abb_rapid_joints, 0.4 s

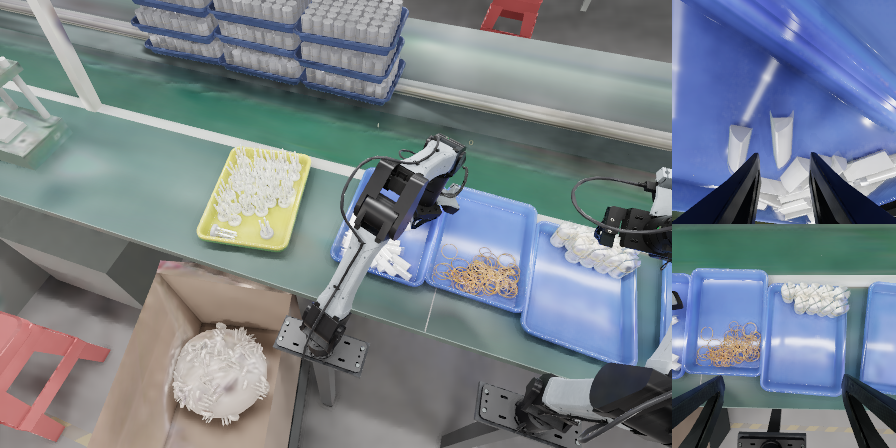R joints -12 78 98 -83 -7 -11, 282 -268 312, 47 3 -88, 3 -100 -2, 98. L joints -20 132 109 -76 -6 39, 388 111 47, -11 16 -98, -86 -51 2, 40. Camera -234 107 923, 52 18 -84, 33 -95 -1
T_ROB_R: MoveAbsJ [-12.0,77.6,98.0,-83.0,-6.9,-11.3], vmax, fine, tool0;
T_ROB_R: g_MoveTo 98.2;
T_ROB_L: MoveAbsJ [-19.8,131.6,108.6,-76.3,-6.1,39.2], vmax, fine, tool0;
T_ROB_L: g_MoveTo 40.1;

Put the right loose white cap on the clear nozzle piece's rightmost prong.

T_ROB_L: MoveAbsJ [-20.0,133.0,103.9,-69.7,-6.1,39.9], vmax, fine, tool0;
T_ROB_L: g_MoveTo 30.0;
